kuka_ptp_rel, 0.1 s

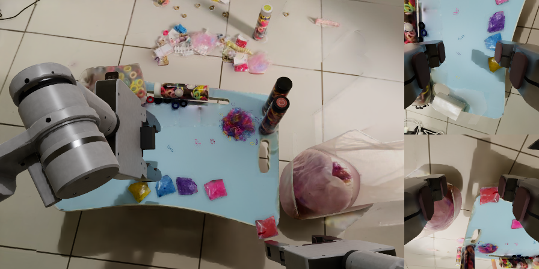R joints 94 -79 42 104 3 -91 45, 324 -299 48, 17 3 -98, -4 100 2, 101. L joints -117 -101 151 -75 -15 84 28, 537 34 127, 17 -18 -97, -98 1 -18, 101. Torso joints 29. Base. Camera 277 -33 884, 37 -6 -93, -3 -100 5

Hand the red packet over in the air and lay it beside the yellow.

R: PTP_REL {A1 3.05, A2 -2.16, A3 0.03, A4 -5.25, A5 1.84, A6 -0.18, A7 0.00}
L: PTP_REL {A1 0.03, A2 0.00, A3 0.01, A4 0.11, A5 0.02, A6 -0.09, A7 0.00}
L: GRIP(100.8)
SET_base({forward 0.3, left 0.2, turn_left 0.21})
